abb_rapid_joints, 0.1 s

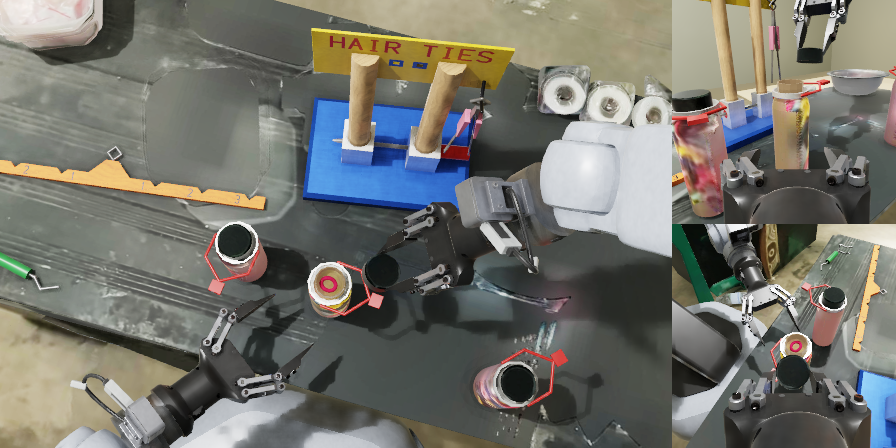R joints 32 69 -123 86 56 20 -30, 333 -41 200, -29 54 -79, 89 45 -2, 42. L joints 90 -71 -5 -72 -1 -38 5, 256 61 86, 78 -57 -26, -59 -80 0, 80. Camera 165 -23 1134, 21 6 -98, 26 -97 0
T_ROB_R: MoveAbsJ [32.4,69.4,-123.2,86.5,55.5,19.5,-30.4], vmax, fine, tool0;
T_ROB_R: g_MoveTo 41.7;
T_ROB_L: MoveAbsJ [90.1,-70.5,-5.0,-71.8,-1.5,-37.9,4.5], vmax, fine, tool0;
T_ROB_L: g_MoveTo 79.9;

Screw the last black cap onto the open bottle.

T_ROB_R: MoveAbsJ [31.3,70.9,-122.8,82.6,53.9,23.0,-33.0], vmax, fine, tool0;
T_ROB_R: g_MoveTo 0.0;
T_ROB_L: g_MoveTo 80.6;
